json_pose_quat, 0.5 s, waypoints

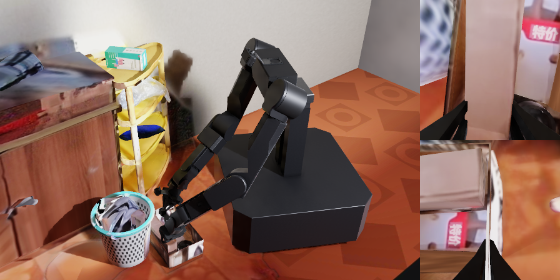R 575 1 71, 49 21 -85, 38 -93 -1, 3. L 579 186 69, 30 -27 -91, -86 -50 -14, 43. Base. Camera 612 1583 1538, -13 -82 -56, -99 16 0
{"right": {"position": [0.575, 0.001, 0.071], "rotation": [0.058, -0.943, -0.183, -0.271], "gripper": 0.003}, "left": {"position": [0.579, 0.186, 0.069], "rotation": [0.040, 0.841, -0.499, 0.205], "gripper": 0.043}, "base": [0.000, 0.000, 0.000]}

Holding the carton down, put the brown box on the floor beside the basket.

{"right": {"position": [0.573, 0.000, 0.065], "rotation": [0.056, -0.944, -0.183, -0.269], "gripper": 0.000}, "left": {"position": [0.564, 0.189, 0.089], "rotation": [0.039, 0.844, -0.503, 0.181], "gripper": 0.032}}
